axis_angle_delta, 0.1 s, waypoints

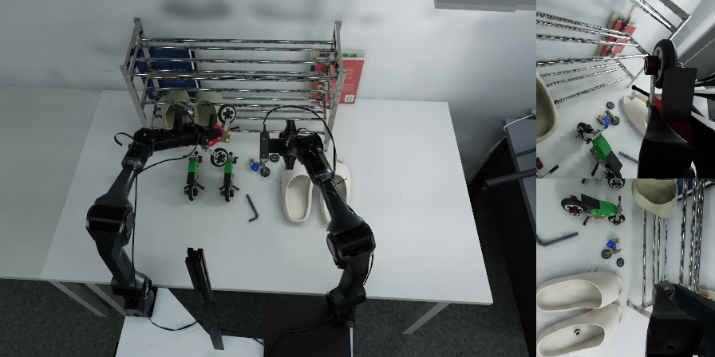R 407 -106 282, 60 29 -75, 78 1 63, 16. L 435 94 288, 47 -81 -35, -63 -58 52, 23. Camera -349 -123 1351, 51 4 -86, 6 -100 -1

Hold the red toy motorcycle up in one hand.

right position: 1.5 3.4 2.2; rotation: -0.18 -0.57 0.80 12.6; gripper: 0.0
left position: 0.0 -0.1 0.0; rotation: 0.53 0.60 -0.61 0.6; gripper: 0.0
